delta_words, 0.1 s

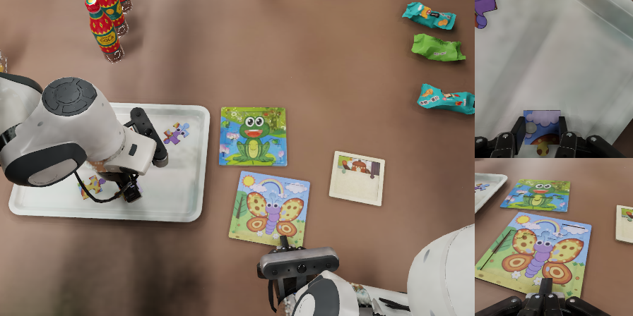R 80 841 204, -8 64 76, 99 1 10, 0. L -239 846 331, 0 100 0, 51 0 -86, 41. Camera 861, -1 91 42, 100 1 0

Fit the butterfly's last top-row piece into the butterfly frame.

R right 6 down 18 near 3 cw 1 tipright 1 L right 1 up 1 near 2 tipaway 0 close 40
